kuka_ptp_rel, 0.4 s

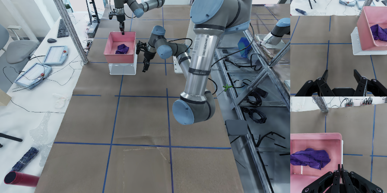R joints 53 -44 87 -96 129 50, 608 -166 219, -1 13 -99, 0 -99 -13, 5. L joints -33 -102 -132 -85 -96 -67, 400 286 228, 31 0 -95, -1 -100 0, 88. Camera 350 1093 1018, 3 -57 -82, -100 -3 -2

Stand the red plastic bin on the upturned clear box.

R: PTP_REL {A1 -0.58, A2 -0.48, A3 -0.97, A4 2.05, A5 -0.31, A6 0.73}
R: GRIP(0.0)
